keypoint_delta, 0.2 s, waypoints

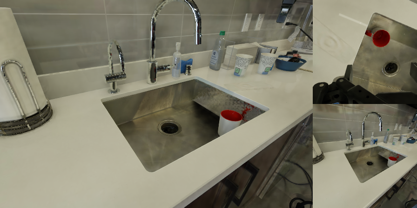R 418 31 600, -6 100 -1, -57 -4 -82, 84. Camera 329, 1 52 86, 100 -2 0

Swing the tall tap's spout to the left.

R468492513480503500492494493
